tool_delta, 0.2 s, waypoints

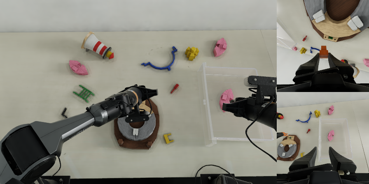R 312 592 232, -4 86 52, 100 7 -4, 36. L 5 719 333, 25 79 56, -96 29 2, 25. Camera 834, 0 91 42, 100 0 0

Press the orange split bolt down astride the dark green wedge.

R510527499488504509500 L506506506489503510489
